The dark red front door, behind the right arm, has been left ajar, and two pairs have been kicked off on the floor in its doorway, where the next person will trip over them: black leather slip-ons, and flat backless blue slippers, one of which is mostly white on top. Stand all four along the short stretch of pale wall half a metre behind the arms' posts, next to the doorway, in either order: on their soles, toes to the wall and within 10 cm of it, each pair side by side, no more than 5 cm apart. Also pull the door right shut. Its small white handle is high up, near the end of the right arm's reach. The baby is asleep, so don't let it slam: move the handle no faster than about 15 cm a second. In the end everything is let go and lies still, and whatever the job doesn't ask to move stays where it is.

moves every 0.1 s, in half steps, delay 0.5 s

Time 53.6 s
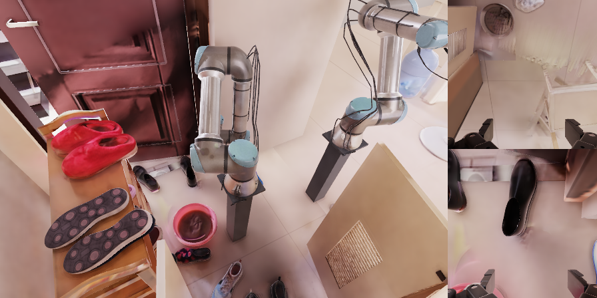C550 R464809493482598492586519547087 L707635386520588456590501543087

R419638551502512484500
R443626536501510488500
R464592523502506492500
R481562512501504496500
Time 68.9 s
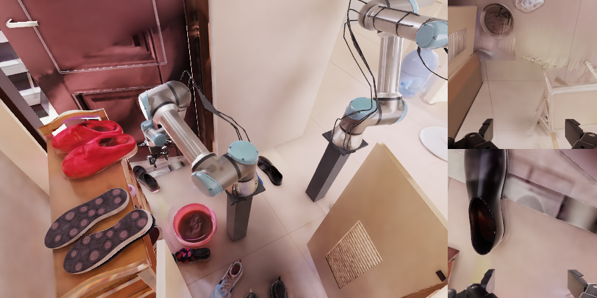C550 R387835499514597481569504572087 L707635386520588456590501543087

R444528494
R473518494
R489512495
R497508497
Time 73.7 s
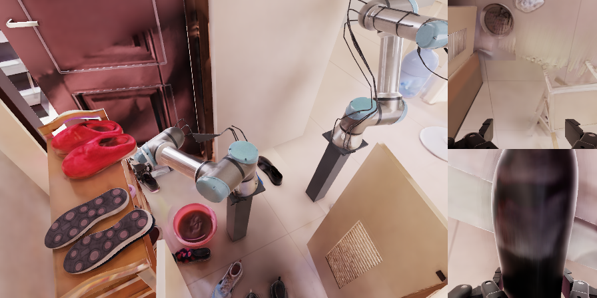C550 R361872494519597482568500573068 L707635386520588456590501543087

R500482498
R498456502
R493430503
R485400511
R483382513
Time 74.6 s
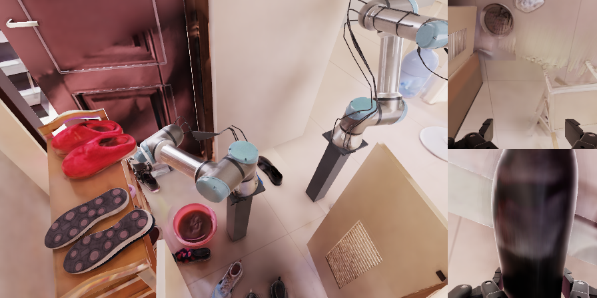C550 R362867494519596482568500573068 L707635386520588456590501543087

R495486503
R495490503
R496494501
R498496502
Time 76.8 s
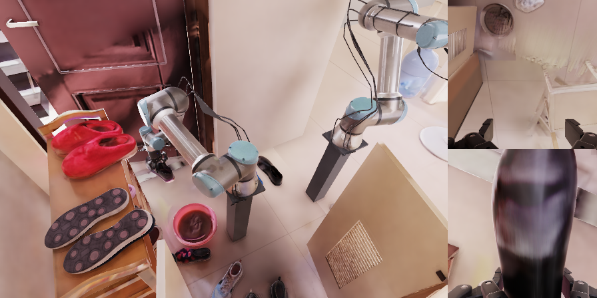C550 R399840494515596476567508573068 L707635386520588456590501543087

R722426460493498503490
R719420455493498503490
R716412450
R713406445496498499490
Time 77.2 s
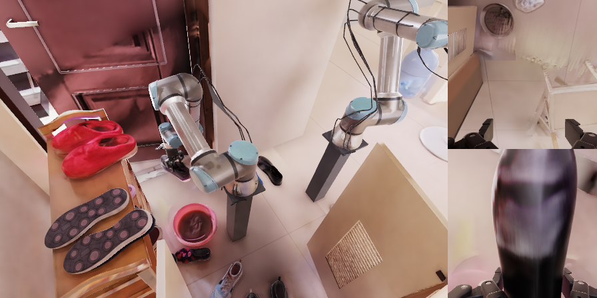C550 R427834491512595472566513574068 L707635386520588456590501543087

R713408447
R714410450
R720422459499502496490
R724432468
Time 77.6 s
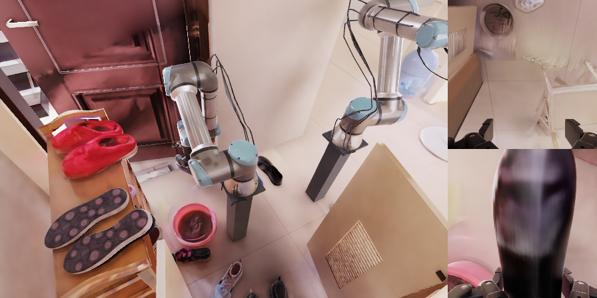C550 R453825487511595469565516574068 L707635386520588456590501543087

R730450482501506494490
R733466493501508494490
R734486507503512495490
R733502519503512495490
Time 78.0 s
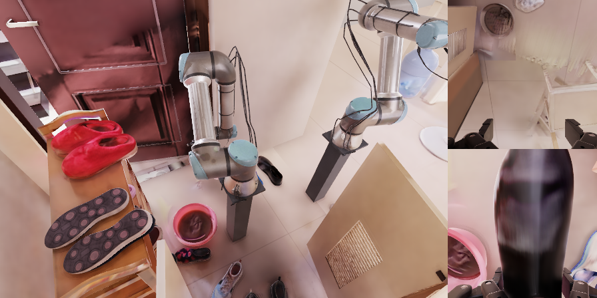C550 R479814481512594469565517574068 L707635386520588456590501543087

R733518532503514495490
R729530539503516495490
R728540551505518495490
R725548559505518495490
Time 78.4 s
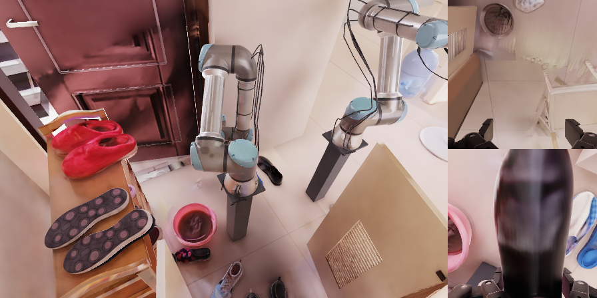C550 R506808480513594469567515573068 L707635386520588456590501543087

R721554568508520494490
R717558575508520494490
R713564585508522494490
R709568590507522495490
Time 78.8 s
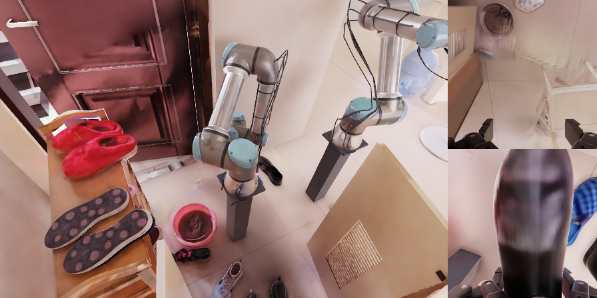C550 R534810485513595470572512569068 L707635386520588456590501543087

R704574597507522495490
R701576600507522495490
R694584603507524495490
R689592606507524495490
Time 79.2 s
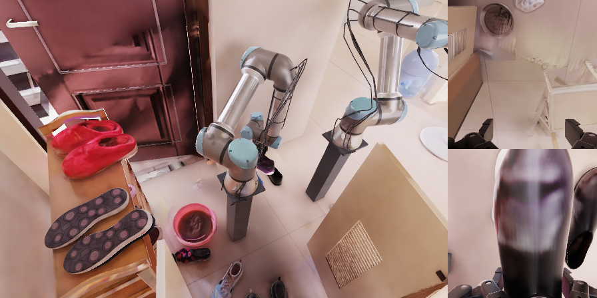C550 R560817494513595473578507563068 L707635386520588456590501543087

R676612601507522495490
R663632598507520497490
R617658573504516499490
R575678552502510498490
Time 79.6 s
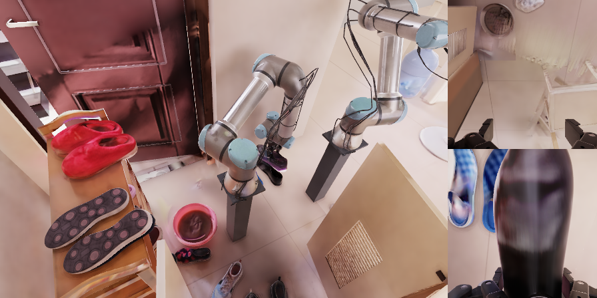C550 R585825506513596475583504556068 L707635386520588456590501543087

R540676532502506500490
R517668516
R505640505
R500616500
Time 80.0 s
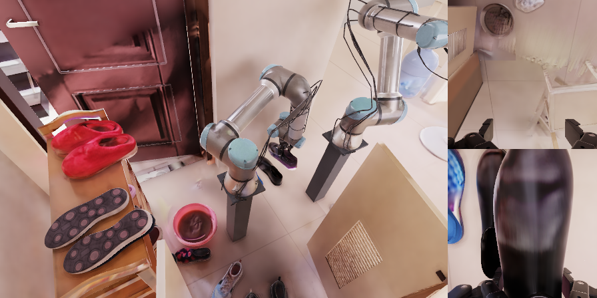C550 R605839519512596477588501548068 L707635386520588456590501543087

R498588498
R497568497
R497546495
R497530495
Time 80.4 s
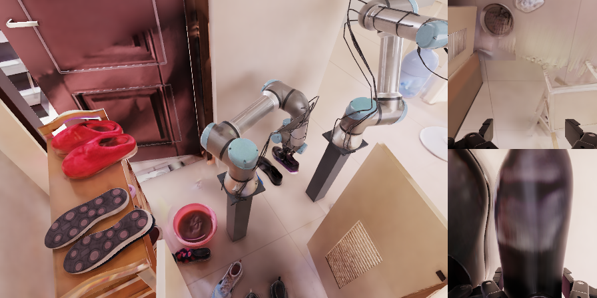C550 R611859523512597477589500546068 L707635386520588456590501543087

R497518495
R497512495
R497508495
R497506495
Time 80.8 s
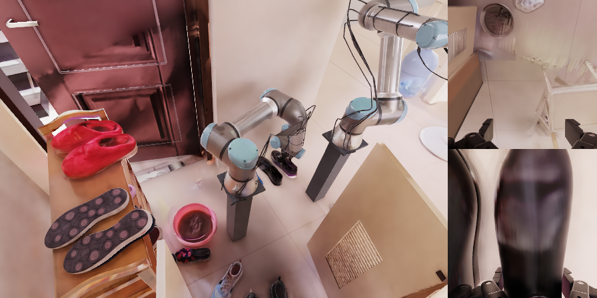C550 R611869523512597477589500546068 L707635386520588456590501543087

R498504498
hold
hold
hold
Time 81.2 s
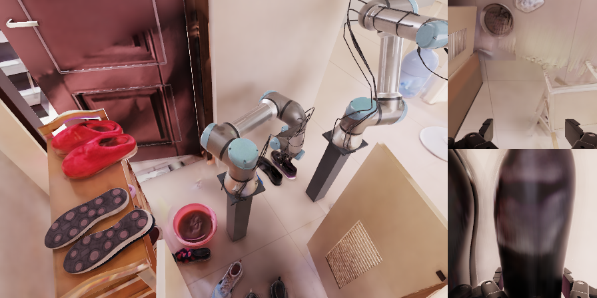C550 R610870523512597477589500546068 L707635386520588456590501543087

hold
hold
R500498500500500500520
R500496500500500500520
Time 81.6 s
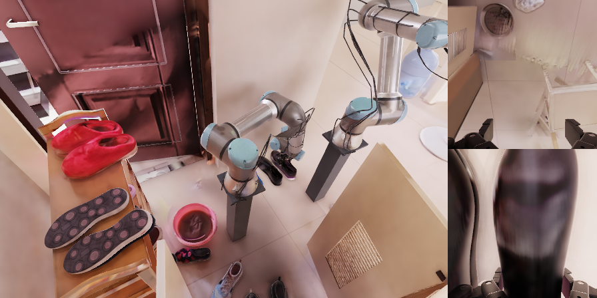C550 R610871523511597477589500546068 L707635386520588456590501543087

R500464500500500500520
R500430500500500500520
R502378498500500498518
R503338497
R471312491503506503500
R440296484507510506500
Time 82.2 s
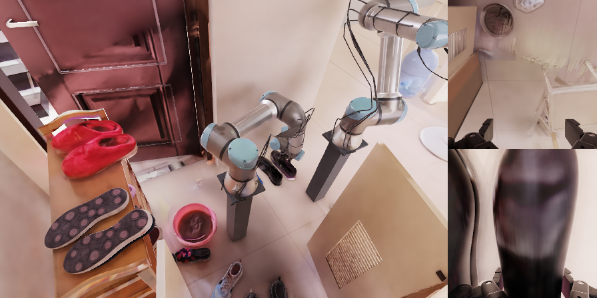C550 R610871522511597477589501546069 L707635386520588456590501543087

R406294481512516511500
R378294479515520514500
R359300479517524514500
R348304476517526516500
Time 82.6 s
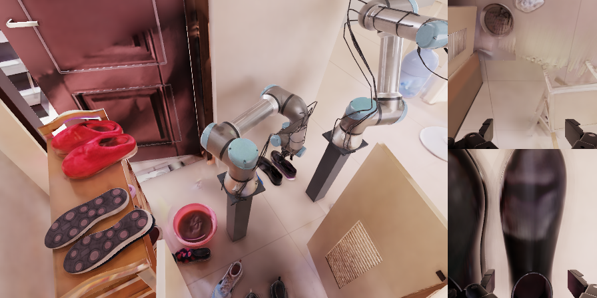C550 R610856522511597477589501546087 L707635386520588456590501543087

R341308477517526516500
R337310476516528518500
R335312475516528518500
R333314475516528520500
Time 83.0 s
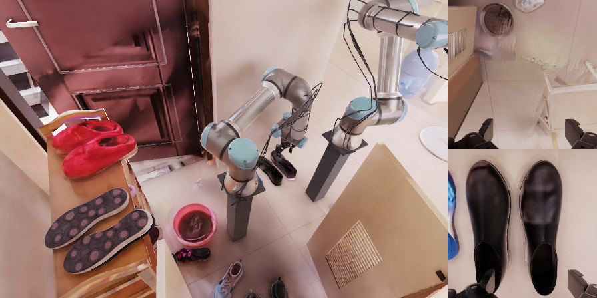C550 R598832520505598481592503539087 L707635386520588456590501543087

R331314475514528520500
R330316474514528521500
R328316474514528521500
R328318474514528521500
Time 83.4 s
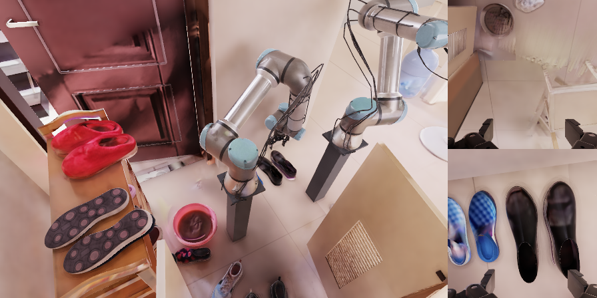C550 R580809517497599488595507529087 L707635386520588456590501543087

R328318472513528523500
R328320472513526523500
R328320472513526523500
R327320469511526523500
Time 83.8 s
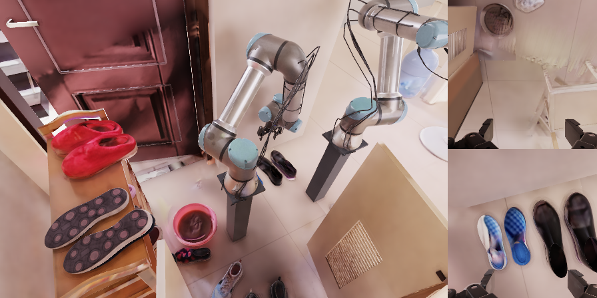C550 R560787514487599494597514518087 L707635386520588456590501543087

R327322469511526525500
R325322469511528525500
R323324468510526527500
R322324470510526527500
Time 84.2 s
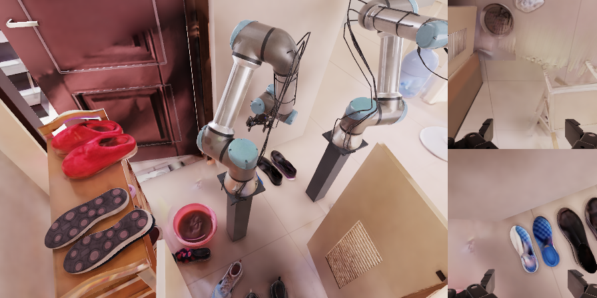C550 R539765511477597502597522508087 L707635386520588456590501543087

R320328470510526527500
R318330471510526527500
R313332473510526529500
R311336474512524529500
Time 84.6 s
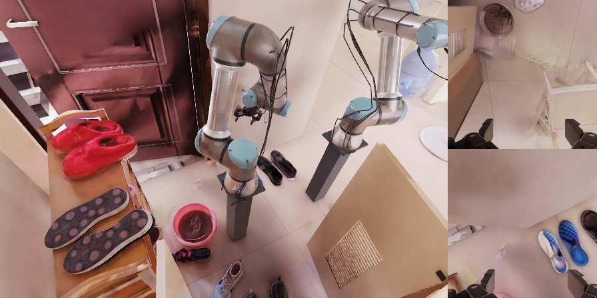C550 R518743508468594510595532499087 L707635386520588456590501543087

R307340475512524529500
R304342477511524531500
R300346478511522531500
R298350479511522531500
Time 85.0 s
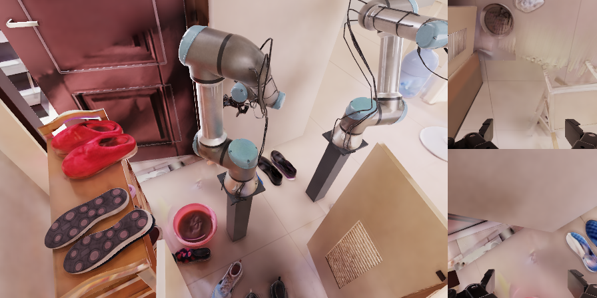C550 R497722505460590518590542490087 L707635386520588456590501543087

R295352483511520531500
R292354486513520532500
R288358487513520534500
R285360489513520534500
